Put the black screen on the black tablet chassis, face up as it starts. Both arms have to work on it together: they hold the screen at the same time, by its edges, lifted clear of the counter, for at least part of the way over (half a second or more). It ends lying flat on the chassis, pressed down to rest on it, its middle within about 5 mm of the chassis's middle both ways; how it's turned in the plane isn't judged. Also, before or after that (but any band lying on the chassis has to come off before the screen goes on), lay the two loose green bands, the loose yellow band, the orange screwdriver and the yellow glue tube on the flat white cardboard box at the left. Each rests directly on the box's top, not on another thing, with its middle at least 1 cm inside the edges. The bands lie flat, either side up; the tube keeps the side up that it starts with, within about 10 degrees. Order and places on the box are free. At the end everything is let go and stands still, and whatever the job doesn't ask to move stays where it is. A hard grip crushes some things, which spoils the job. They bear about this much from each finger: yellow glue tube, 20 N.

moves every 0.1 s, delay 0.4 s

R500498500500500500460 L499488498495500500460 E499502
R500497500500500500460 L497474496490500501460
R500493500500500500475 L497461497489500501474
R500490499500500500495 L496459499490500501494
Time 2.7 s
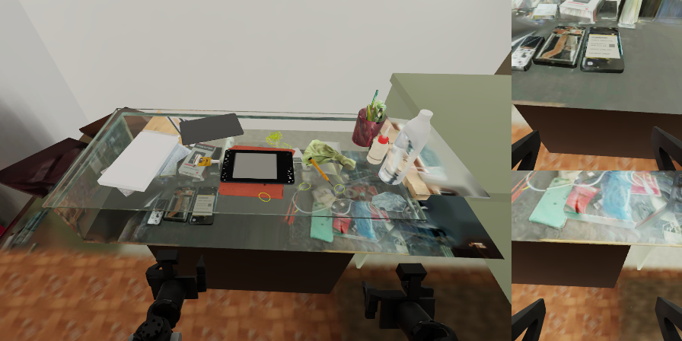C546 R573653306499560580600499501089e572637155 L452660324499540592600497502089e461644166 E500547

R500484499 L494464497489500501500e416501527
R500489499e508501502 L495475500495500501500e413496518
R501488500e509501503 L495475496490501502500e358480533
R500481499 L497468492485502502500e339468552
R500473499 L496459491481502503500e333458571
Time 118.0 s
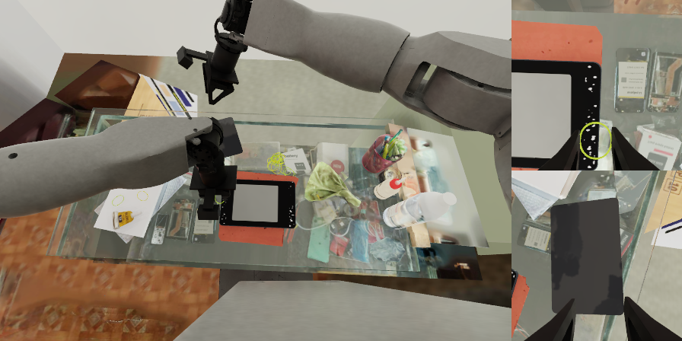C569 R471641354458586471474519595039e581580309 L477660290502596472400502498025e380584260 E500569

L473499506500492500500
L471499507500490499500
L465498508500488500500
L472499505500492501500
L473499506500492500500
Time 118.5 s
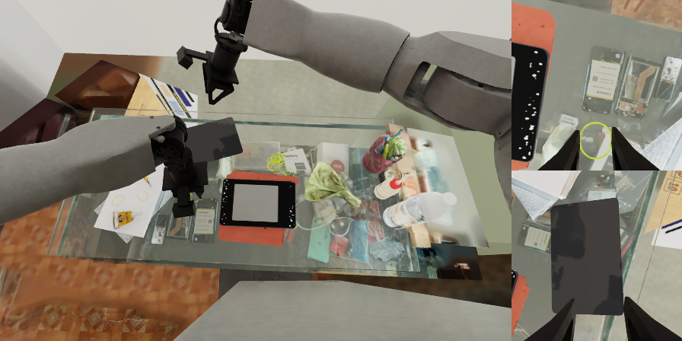C569 R471641354458586471474519595039e581580309 L462661291505596471401500483025e372578250 E500569

L471499507500490499500
L466498509500488500500
L473499506500492501500
L473499507501491501500e493493483
L471499508501489499500
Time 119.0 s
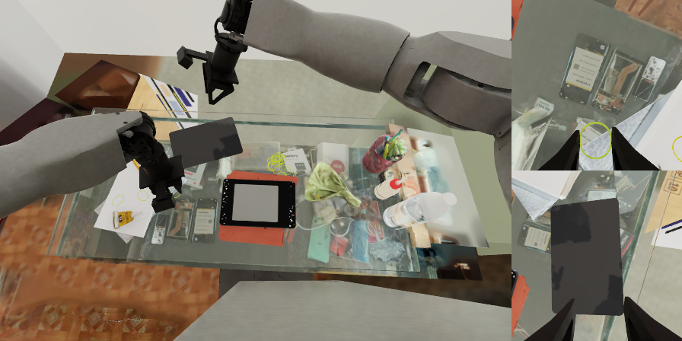C569 R471641354458586471474519595039e581580309 L449661294511595472405501467025e367572241 E500569

L466501506499488499500
L474502501498492501500
L472500505500491501500
L471500508500490499500
L467500509500488499500
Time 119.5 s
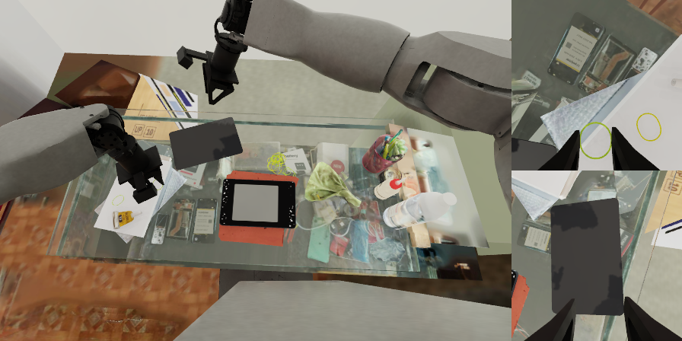C569 R471641354458586471474519595039e581580309 L436660299516596476413503452025e363568234 E500569

L475500507500492501500
L479504505500495501500
L483508506501496500500
L486510505501496499500
L487508504
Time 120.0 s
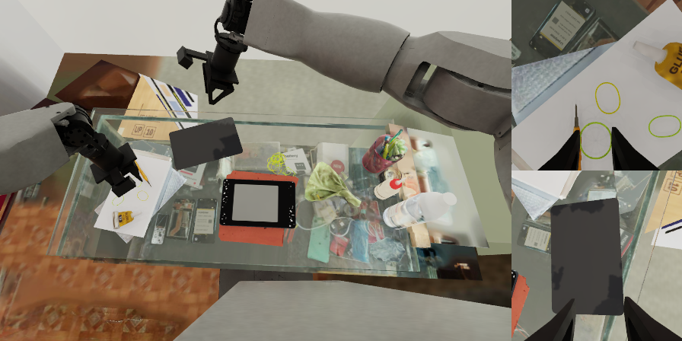C569 R471641354458586471474519595039e581580309 L421661301520595478422501437025e361564228 E500569

L489506503500498500500
L492505503
L496503502500499499500
L499504500
L501506500
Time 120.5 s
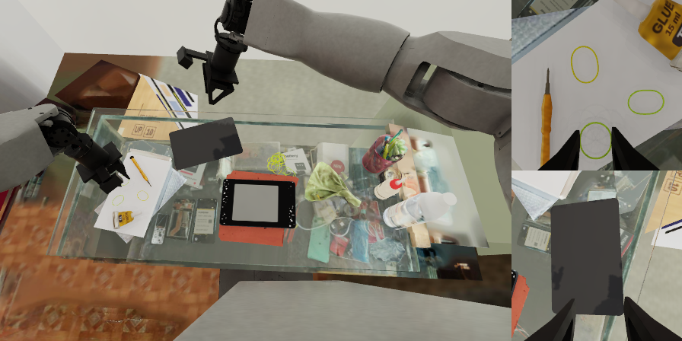C569 R471641354458586471474519595039e581580309 L412664303521596480427501432025e360563226 E500569

L501508499
L502508500
L502507500
L502504500
L502501500
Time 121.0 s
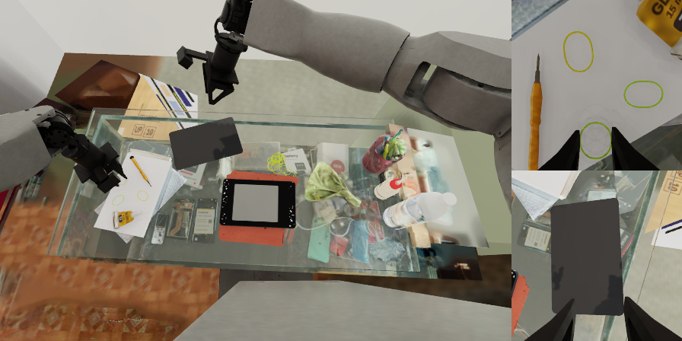C569 R471641354458586471474519595039e581580309 L409667304521596481428502430025e361563226 E500569

hold
hold
L501500500500500500519
L501500500500500500519
L501500500500500500511
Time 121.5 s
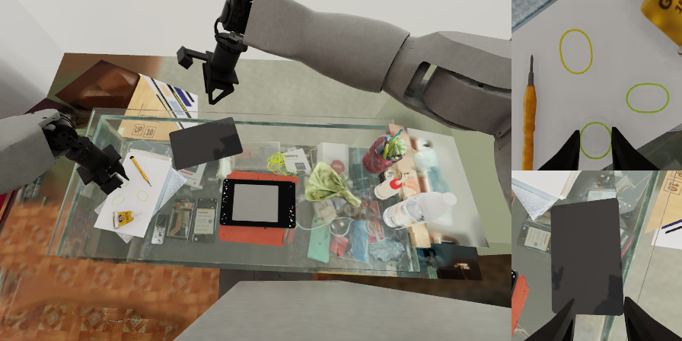C569 R471641354458586471474519595039e581580309 L410669303521596480428502430025e361564227 E500569

hold
hold
hold
hold
R492512498 L500495500
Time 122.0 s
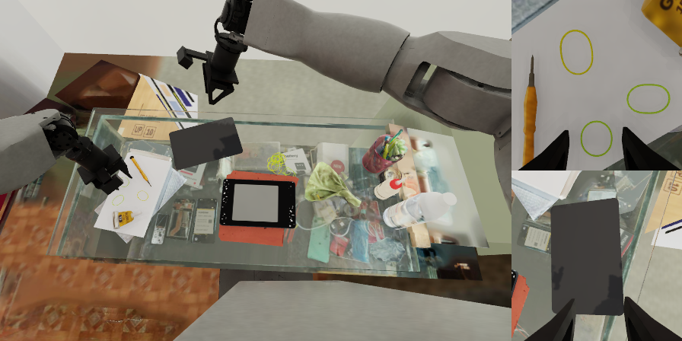C569 R471641354458586471474519595039e581580309 L410669303521596480428502430043e361564227 E500569

R484524496 L500491501
R482529495 L500490501
R479529489 L506481507498497498500
R480528492 L513471513497493496500
R480527495 L515465521498492496500
R485531496 L521474520499491497500
R488535495e478522488 L527486515500489497500
R491533496e481521488 L528492510501491497500
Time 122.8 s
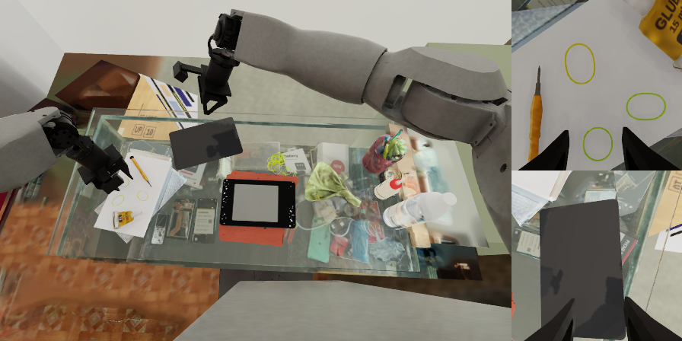C569 R465652352458586471475520595039e574586307 L412666303524594477430500429043e361564227 E500569

R494520494 L531497505502488497500
R497506496 L533498505504484498500
R499497501 L535500503504483498500
R499494504 L535502501504483497500
R499496502 L534503503504483497500
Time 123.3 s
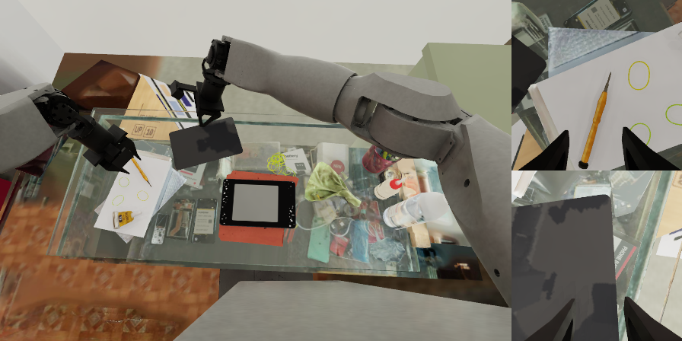C569 R459668351459587471475520595039e565594303 L422656312532593483445504417043e362564230 E500569

R499498501 L535503504503483497500
R499498501 L535503506502483496500
L535504506502483495500e506517504
L533504509502483495500e507519504
L535507509502481495500
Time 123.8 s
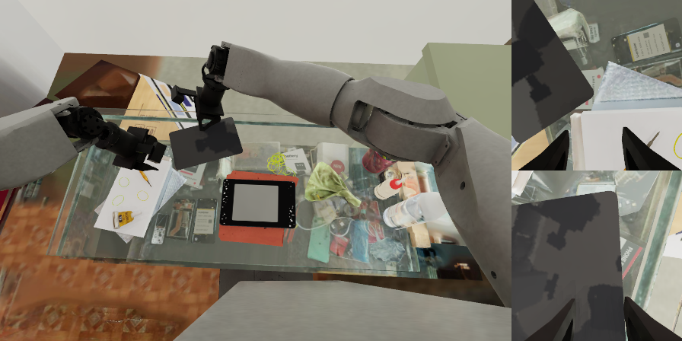C569 R459669350459586471475520595039e564595302 L439658315538592503475514404043e362566230 E500569

L535511503500483495500
L531510502499486495500
L521506503500490497500
L514506505501494498500
L511508504500497499500
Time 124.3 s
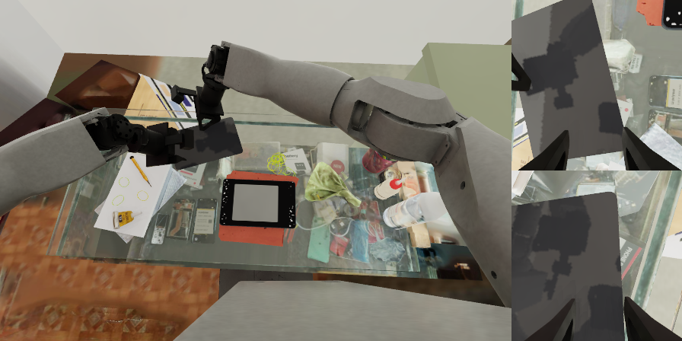C569 R459669350459586471475520595039e564595302 L454660322541589522508521402043e365573233 E500569

L509509502499498499500
L507507503
L507505502500498499500
L505505502
L505505500
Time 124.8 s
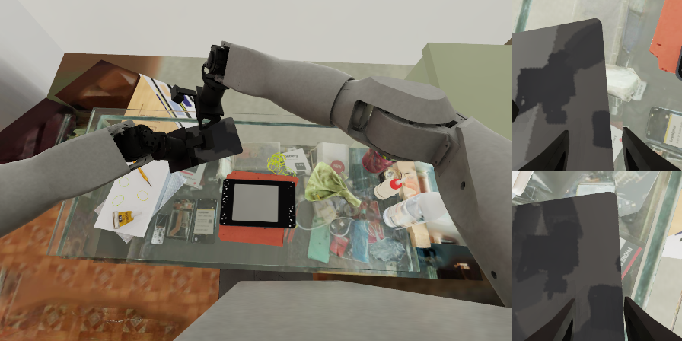C569 R459669350459586471475520595039e564595302 L464664323541587528521520404043e368581236 E500569

L504505502500498500500
L505504502
L503503500
hold
hold
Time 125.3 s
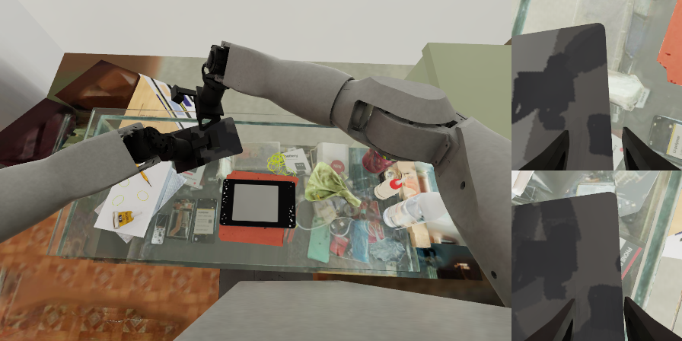C569 R459669350459586471475520595039e564595302 L466667325541586529524521405043e370584238 E500569

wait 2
R498502501 L500501501
R496504501500499500500 L500504501
R495505501 L501505502
R495505501500498500500 L502505501500499499500
R497506500 L502505501
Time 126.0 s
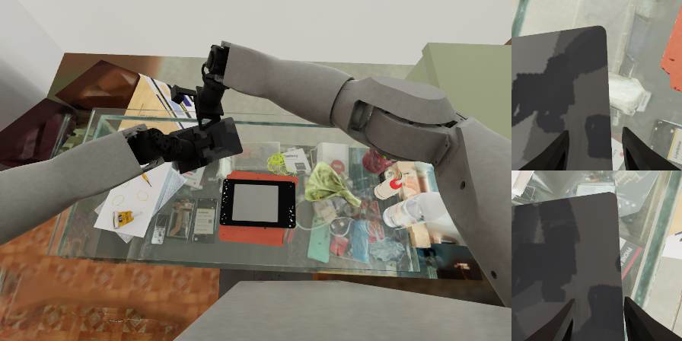C569 R459669351459586471475520595039e564595302 L467668325541586530525521405043e371585239 E500569

R500507500 L501506499
R501507499 L501504500
R503507499 L501503500
R502506499 L501503500
R502506499 L501503499
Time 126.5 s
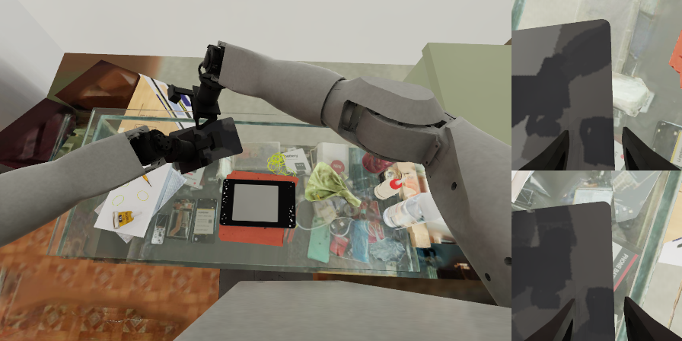C569 R456670352458586470473519594039e560595302 L467671326540586530527520406043e372586239 E500569

R502507499 L501503499
R502507499 L501504499
R501507498 L501504499
R501507499 L501504499
R500500500 L500500500
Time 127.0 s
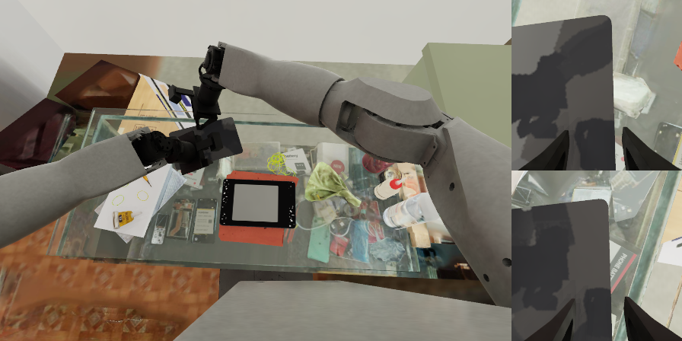C569 R456671352458586470473519594039e559595301 L467673326541586530527520406043e372587239 E500569

R500500500
L500500499
R501502499
hold
R503503500
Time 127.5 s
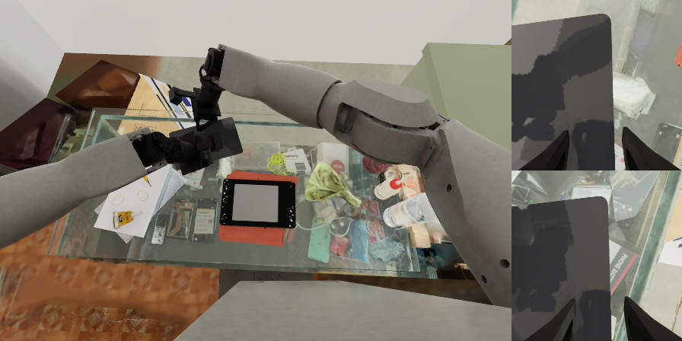C569 R456673352458586470472519594039e558595301 L467674326541586530527520406043e372588239 E500569

R505504500
R505505500
R504506500
R503507499
R503508500
R503508500
R502507499
R500500500500500500500
hold
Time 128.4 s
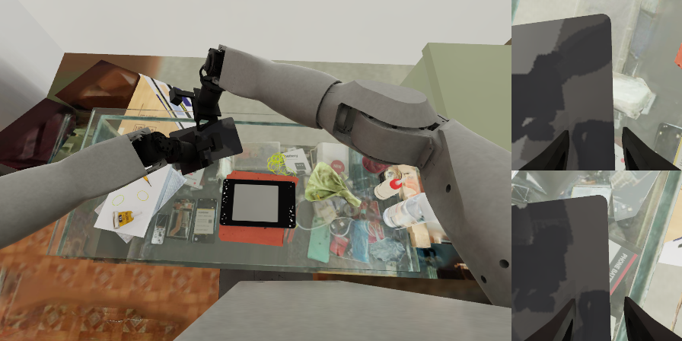C569 R456673352458586470472519594039e558596301 L467674326541586530527520406043e372588239 E500569

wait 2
R501503498 L499499502
R502503496500501498500 L499499504
R503503494 L498499507
R504503491 L497499510
R505503490 L497498512
R507505492 L496497514
R508505495 L495497515
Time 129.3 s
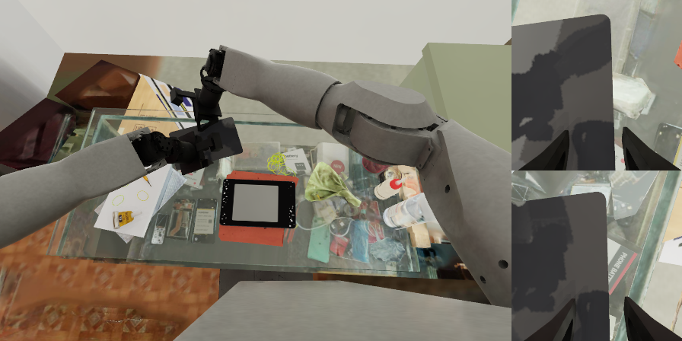C569 R456674352458586470473519594039e558596301 L467674326542586529526520406043e372587239 E500569

R508504494 L494497517503498502500
R508505492 L494497518503498502500
R508506492e509508495 L494497519503498502500
R507505491e506508495 L494497518504498502500
R504506490 L494496517505498502500
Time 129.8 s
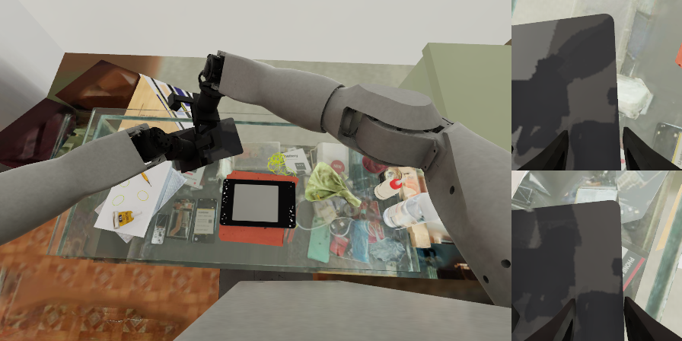C569 R456674348458586471472518594039e561597300 L467674327543586526525516405044e373588240 E500569

R504505491497499499500 L494496516505498502500
R504505491497499499500 L494496516505498502500
R504506491497499499500 L494496516505498502500
R504505491497499499500 L493497516505498502500
R503505491 L494497516505498502500
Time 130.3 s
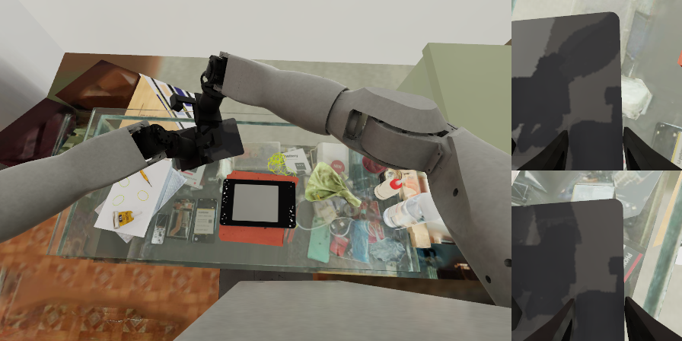C569 R457674349457587473473516595040e563598300 L467674327543587524525514404044e373588241 E500569

R504505491 L493496516505498502500
R504503491496499498500 L493494516506498502500
R504501491495499498500 L493492516508498503500
R503497491494499498500 L493489516509498503500
R503493491493499498500 L493486515508498503500
R502489491493499498500 L493482515507498502500
R500485493494500499500 L494477517508498502500
R498483495496500499500 L492474518508497502500
R498482495497499500500 L492473519507497502500
R499487495497499500500 L492479518506498502500
R499493494497499500500 L493484518506498502500
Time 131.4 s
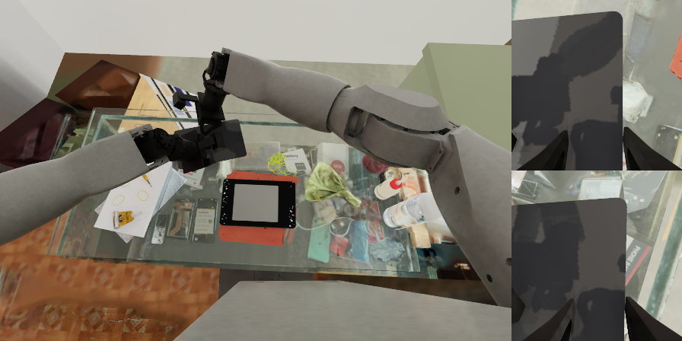C569 R460672348460586468474523594041e563597300 L469672326543586528524519405044e373588241 E500569

R499497493497499500500 L493488517505498501500
R499498493497499500500 L493488517505498501500
R500498493 L493488517505498501500
R500498494 L492489518505498501500
R500499494 L494490516505498501500
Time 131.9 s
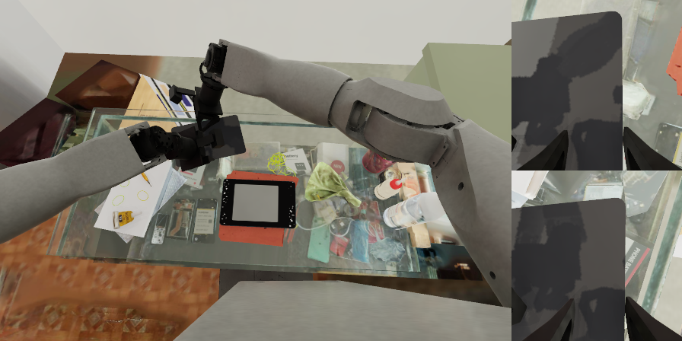C569 R459667348461586467474524594041e564595302 L469668327541586530524522405044e371586240 E500569

R500499494 L494490516504498501500
R500499493 L493490516504498501500
R504496489497501500500 L497487511505499501500
R508493485497502500500 L501484506505500501500
R513490475497502501500 L507482499505502501500
R522493472497504501500 L511483494505503502500
R527497468497504501500 L514486489504504502500
R528502468497504500500 L515489488504504501500
R526503467497504500500 L515491489504503501500
R525502467496505500500 L515493488504503501500
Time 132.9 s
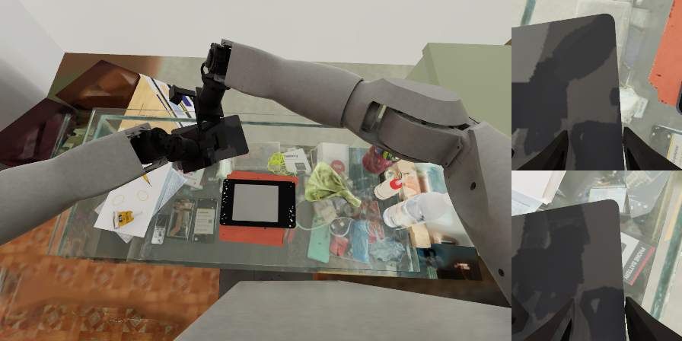C569 R461663344459586469478523595041e571596301 L472665323543585529521522405044e371585239 E500569

R524501465496504500500 L517494487504504501500
R523501464496504501500 L518494487504504501500
R523500465496504501500 L518494487504504500500
R523501465496504501500e534505482 L519494487504504500500
R523501465496504500500e534503482 L519495487504504500500
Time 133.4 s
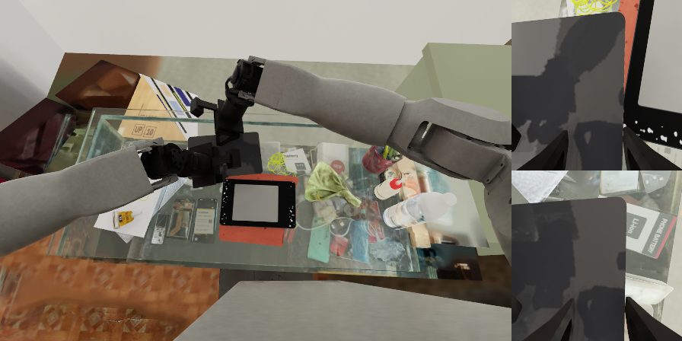C569 R475664334457586474487523597041e592601295 L482663311545586526512523403044e371586238 E500569

R524500465497504500500 L520494487504504500500
R514500475497502501500 L512494497504501500500
R512503475496500501500 L511496497504500500500
R510502475497500501500e517495494 L511497498504500500500
R510500473497500501500e518492495 L513497496504501500500
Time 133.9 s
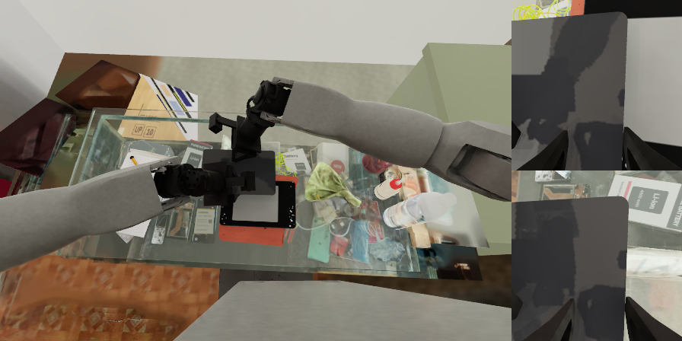C569 R487664322454586478496523597041e608605287 L491663299547586522503523403044e372588238 E500569

R507499480496499500500 L507496503504500500500
R505498485497499501500 L505495507505499501500
R502498484497499501500 L505496506505499501500
R503500482497499501500e508491501 L506497504504499500500
R503501482497499501500e508489503 L505498505504499500500
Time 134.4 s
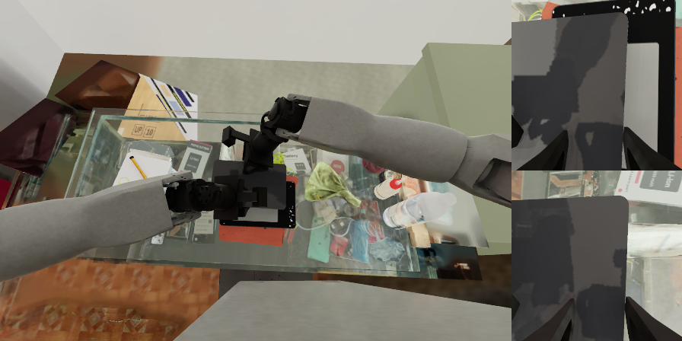C569 R495666314454586479500524597041e618605282 L497664291548586519500522402044e374591239 E500569

R502497485497498501500 L503497507504498500500
R501495487497498502500 L503496509505498500500
R500497485497498502500 L503496508504499500500
R502499484496499501500e506490503 L504496506504499500500
R500500485496499501500e504488506 L503496508504499500500
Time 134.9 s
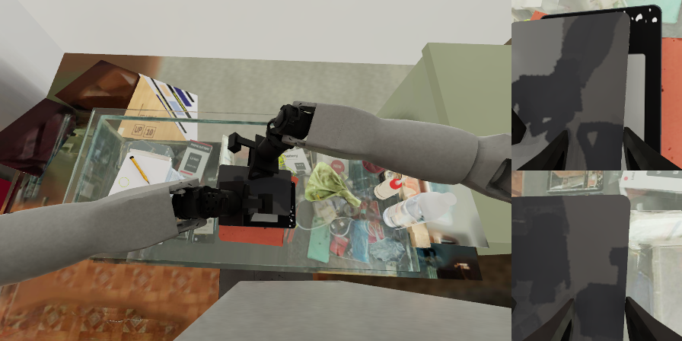C569 R498667311455587479501523597041e621602282 L500665288547586519500522402044e375594239 E500569

R498496489497498501500 L501495510504499500500
R496493493 L499494515505498501500
R496495491498499502500 L499494514505499500500
R496497491497499501500 L499494513505499500500
R496497491497499501500 L499494513504499500500
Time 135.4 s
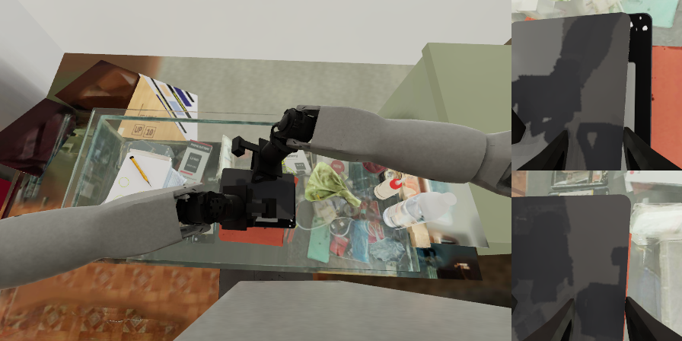C569 R500668309454586478501525597041e624599283 L502666286548586519500522402044e376595239 E500569

R496497490497499501500 L499494513504499500500
R496497490497499501500 L499494513504499500500
R496497490497499501500 L499494513504499500500
R496498487497498501500 L500495510504498500500
R496498485498498501500 L501495507504497500500
R497498484498497501500 L501495506504498499500
R498499482497497501500e501494503 L501496505504498499500
R499501483497497500500e501493504 L501497506504498499500
R499498485497498500500 L501496507505498499500
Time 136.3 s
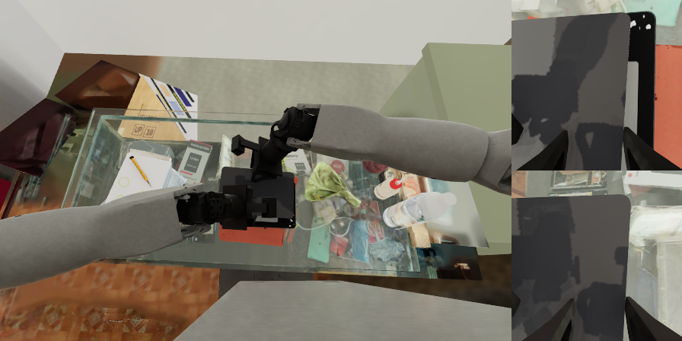C569 R499667309454586479500523597041e624598283 L501666286547586520501523403044e376595239 E500569

R497497485497498501500 L500496507505497500500
R497499483497498501500 L501497506504497500500
R498500483497498500500 L501498505504498500500
R499502483497497500500 L501498505504498499500
R498502482497497500500 L501498505504498499500
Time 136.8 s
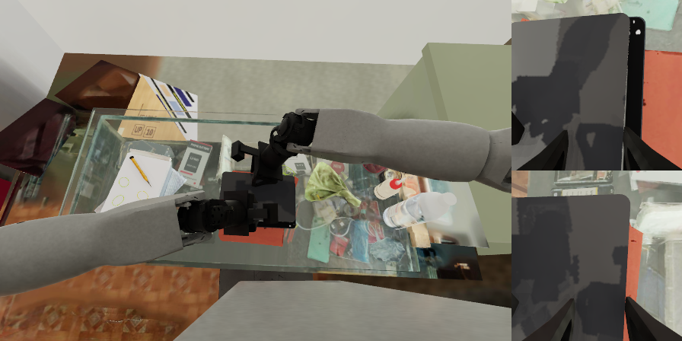C569 R500668307455587479498523597041e624597284 L503667283548585522503523403044e376596237 E500569

R499501483498497500500 L501498505504498500500
R497502486498498501500 L500499508504498500500
R497504488497499501500 L500500510504499500500
R498506489497499501500 L499501511504499500500e501497505
R498506490497499501500 L498502512504499500500e501497506
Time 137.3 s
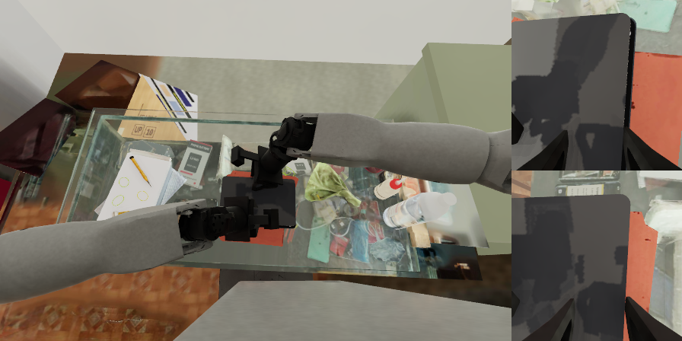C569 R500669304456587478497523597041e624597284 L503668280548585523505524403044e376597235 E500569

R498506490497499500500 L499501513504499500500
R500500500500500500500 L500500500500500500500
R500500500 L500500500
R500501498 L499500502
R500501498
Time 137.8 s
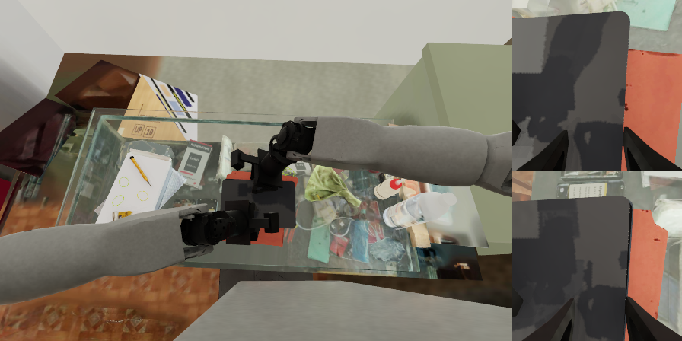C569 R500671303456587478496523597041e624598283 L503671279548584523505524403044e377598235 E500569

R501501500 L499500499
R501501502 L499499497
R501500505 L499498495
R501499507 L500497493
R500494507 L501493493500501498500
R499490508 L501490493500501496500
R499488504 L500488496499501495500
R499486503 L500489499499502495500
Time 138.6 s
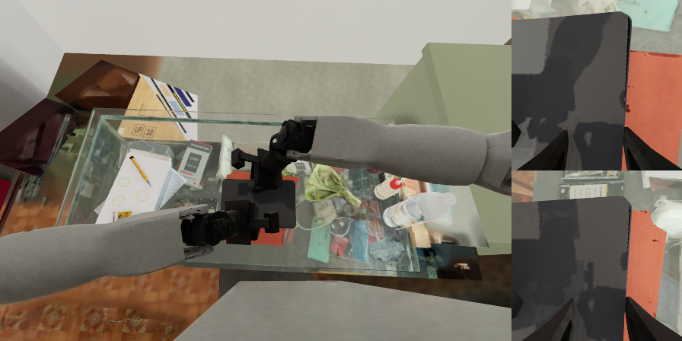C569 R500671303456586476495524597041e624598284 L503671279548584524505525403044e377597235 E500569

R500489498 L501492504499502495500
R500492498 L501496504498502496500
R501496499 L501497505498501496500
R501497502 L500498503
R501499502 L501499501
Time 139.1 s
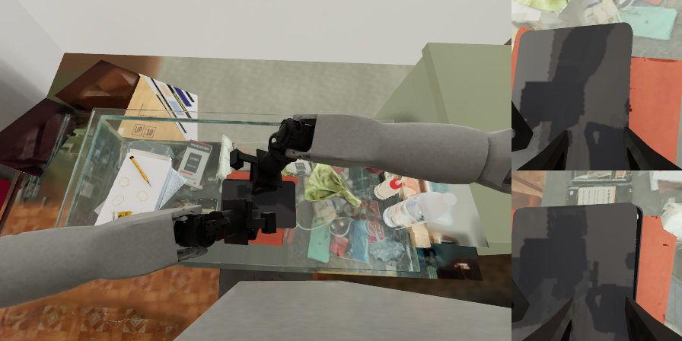C569 R499668300456586474494526596041e624597284 L503667280554580526506527404044e375595233 E500569

R501500500 L502500502
R501501498e502496501 L502500504
R501501499e501495502 L502499505499501498500
L502498501
R500497506 L502497500
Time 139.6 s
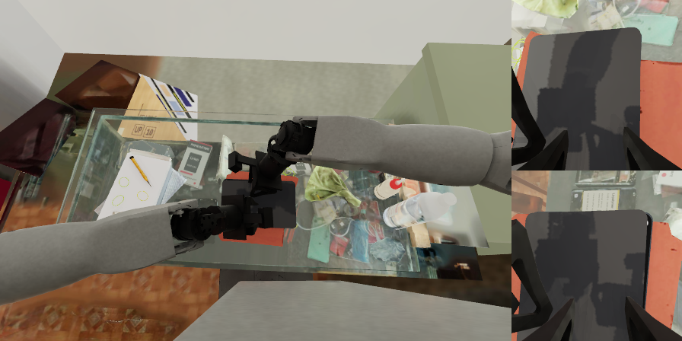C569 R499667298456586474494525597041e625597284 L503667282557578525506526404044e374594233 E500569

R500497506 L502497499
R500497505 L502497499
R500497506 L502497499
R500497506 L501498500
R500498504
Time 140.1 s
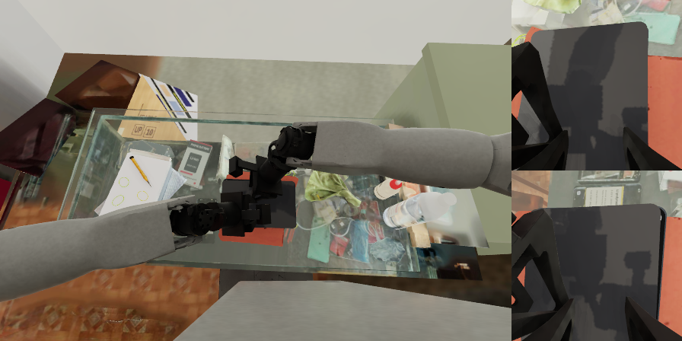C569 R499668296456586475495526596041e625597283 L503668284558578524506525403044e374594234 E500569

R500499502
R500499502
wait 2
R500502501 L501502499
R500505501 L501505499
R500505500 L501505498
R499505500 L500506499
R500506500 L499506500
R500506500 L499506499
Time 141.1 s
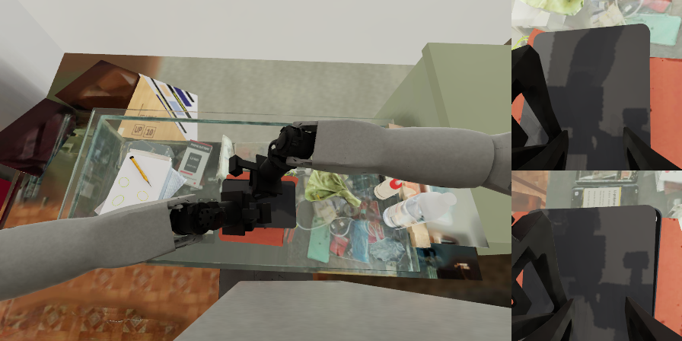C569 R499668297456586476495525597041e625597284 L503667285558578524506525403044e374594234 E500569

R500506499 L499506498
R499505499 L500506498
R499505499 L500506498
R499505499 L500505498
R500500500 L500500500
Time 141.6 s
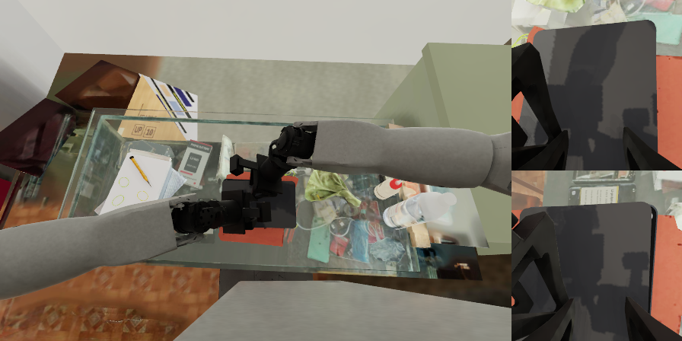C569 R500669298456586476495525597041e625597283 L503669286558577524506526404044e375595234 E500569

R500500500 L500500500
hold
hold
R499500500 L500500499
R499498499 L500499499
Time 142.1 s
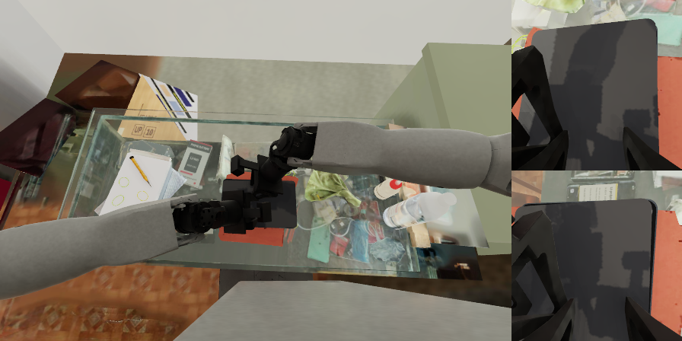C569 R500670298456586476496525597041e625597283 L504670286559577524506526404044e375595234 E500569

R500497500 L500498499
R500496500 L500496499
R500494500 L499494499
R500491500 L498492499
R504476497 L495476498
R508461497 L491461498
R521459496 L477460498
R532467494 L465468497
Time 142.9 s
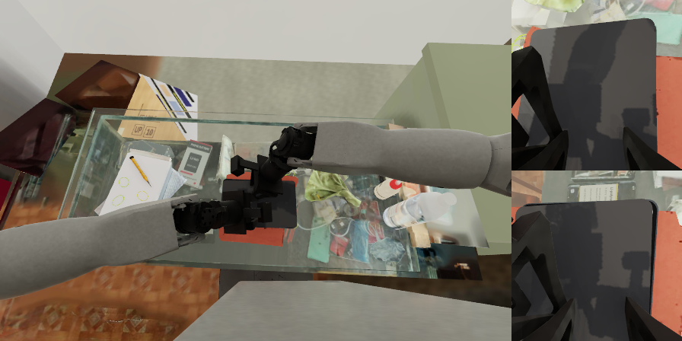C569 R500670297456586476495525597041e626596283 L504669285559577524506526403044e374594234 E500569

R532482492 L466482494
R524491494 L475492495
R515495495 L484495497
R509495495 L491495497
R508495495 L492495496
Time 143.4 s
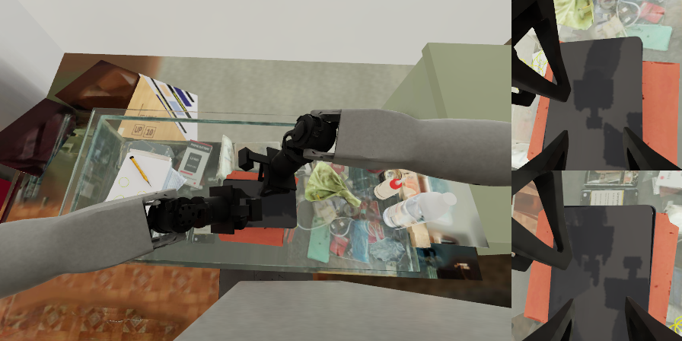C569 R507654296455586477494523597041e634590282 L496654283559577524506526404044e368584230 E500569

R508496496e507490499 L492496497
R509496498e507489499 L491496497
R507495500 L492496497
R506494500 L492496497
R504496499 L495497498
